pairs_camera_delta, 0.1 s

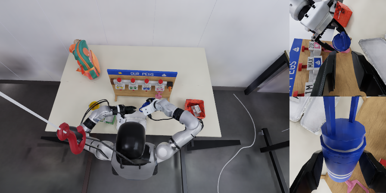R 28 51 1012, -42 4 91, -43 -89 -16, 50. L -64 79 953, 92 -4 39, -26 68 69, 22. Camera 1069, 1 -46 -89

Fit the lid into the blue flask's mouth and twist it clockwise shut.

R: position x=+9 y=+7 z=-6 rotation rx=-1.7 ry=-2.2 rz=+1.6 grip=-41 | L: position x=-1 y=+0 z=-2 rotation rx=-0.4 ry=+0.6 rz=+0.1
